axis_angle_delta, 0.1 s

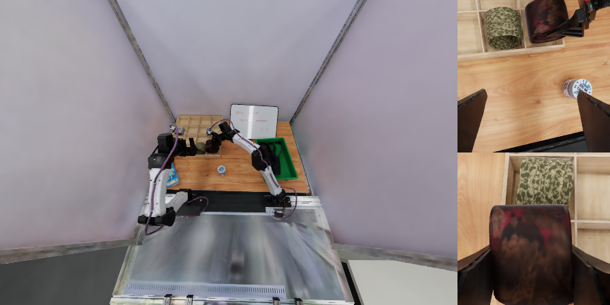R 392 165 125, -5 87 -50, 100 4 -3, 67. L 244 262 303, 77 -25 -59, -16 -97 19, 90. Camera -166 13 953, 51 2 -86, 2 -100 -1

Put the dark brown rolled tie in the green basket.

right position: -0.7 -4.4 5.6; rotation: 0.11 -0.16 -0.98 6.4; gripper: 2.7
left position: 0.0 0.0 0.0
